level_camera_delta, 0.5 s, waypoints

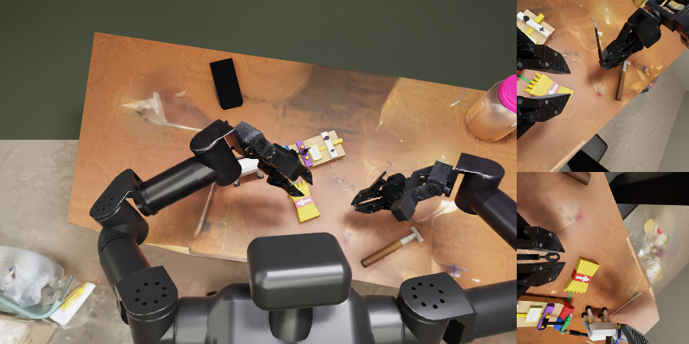R 298 1185 308, -62 78 -5, -57 -41 71, 15. L 133 1103 336, 58 78 -24, -61 22 -76, 32. Camera 1315, 1 95 32, 100 -1 0

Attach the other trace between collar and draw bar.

R436508423535395470485 L500500500500500500501
